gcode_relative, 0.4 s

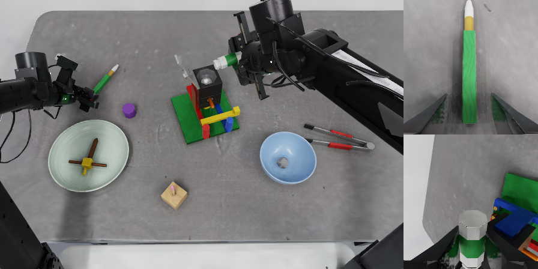R 434 -62 218, 62 34 -71, -64 -32 -70, 24. L 482 324 23, 56 -30 -77, -47 -88 0, 39. Camera -9 14 713, 46 -1 -89, -1 -100 0

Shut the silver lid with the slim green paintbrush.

T1 G91 G1 X-0.3 Y3.1 Z2.4 A-6.1 B-1.7 C-0.2 S0.3
T2 G91 G1 X0.6 Y-0.1 Z0.6 A0.0 B0.0 C0.0 S37.9
